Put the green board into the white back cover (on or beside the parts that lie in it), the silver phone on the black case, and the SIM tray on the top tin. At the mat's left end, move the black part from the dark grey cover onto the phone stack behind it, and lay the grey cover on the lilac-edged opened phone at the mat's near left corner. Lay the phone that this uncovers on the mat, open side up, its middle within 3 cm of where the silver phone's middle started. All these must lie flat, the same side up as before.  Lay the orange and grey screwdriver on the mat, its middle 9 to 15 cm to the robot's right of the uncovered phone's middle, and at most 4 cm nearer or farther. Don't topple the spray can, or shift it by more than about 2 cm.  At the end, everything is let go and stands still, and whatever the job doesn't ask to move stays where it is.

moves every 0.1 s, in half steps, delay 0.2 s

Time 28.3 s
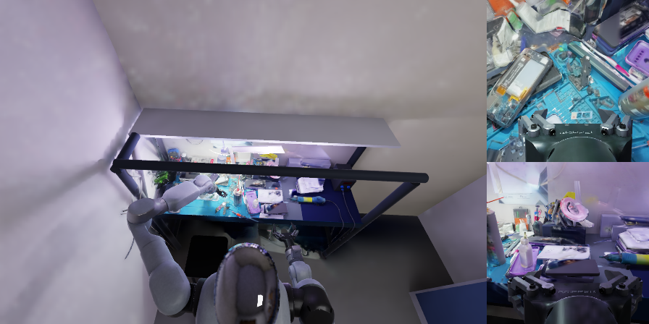C550 R562782372490529595599501510102e578756211 L470799431528589537578501438086e394697339

L505510488
L509510487498498500500
L509512489e515472513
L508514493e521464517
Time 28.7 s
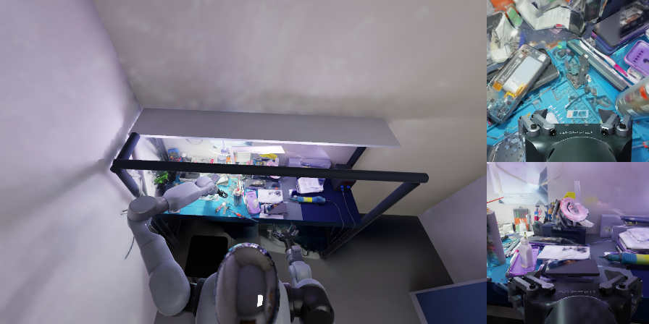C550 R562782372490529595599501510102e578756211 L471800429527589537580501440086e395694340

L500512494
L498510494
L498504496
L500504498
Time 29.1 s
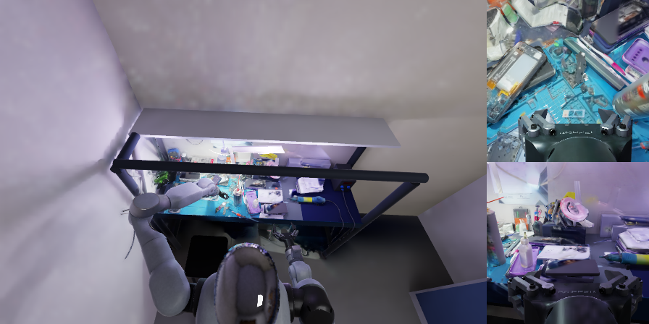C550 R562782372490529595599501510102e578756211 L473802429527589537580501440086e398690342

L498504496e504492504
L500504496
hold
hold
hold
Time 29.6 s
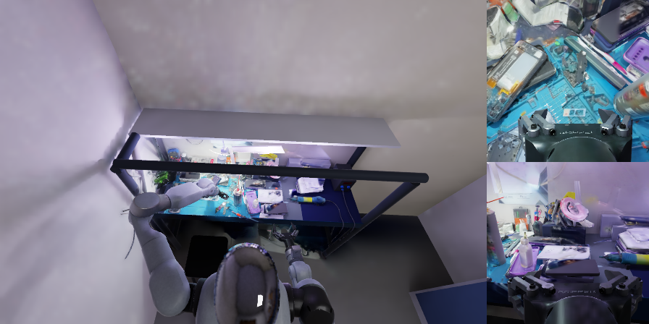C550 R562782372490529595599501510102e578756211 L472802429526589537580501440086e398689342

hold
hold
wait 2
L502504500500500500471
L504510498500500500471
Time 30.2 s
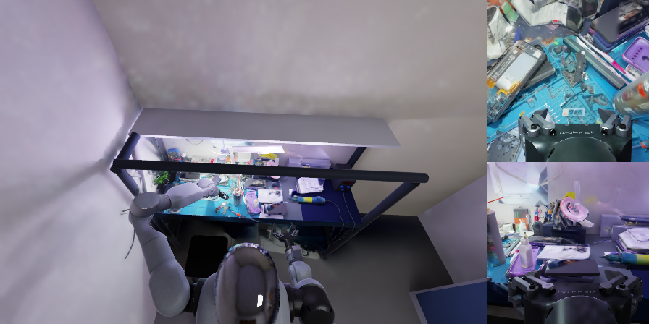C550 R562782372490529595599501510102e578756211 L473803428526589536580500440086e398689342

L504514498500500500479
L498516500500500500495e519480511
L496516502e521474513
L490510505
